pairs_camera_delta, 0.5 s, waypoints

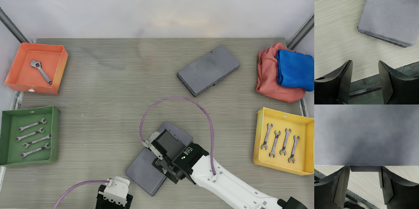R 69 217 783, -16 26 95, 61 -73 30, 48. L -116 281 718, 22 -41 88, 95 30 -10, 45. Camera 863, 0 -37 -93

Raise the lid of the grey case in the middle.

R: position x=-97 y=-103 z=-69 rotation rx=+4.8 ry=-6.3 rz=+0.5 grip=-3 | L: position x=+10 y=-24 z=-24 rotation rx=+5.4 ry=+3.0 rz=-3.7 grip=-1
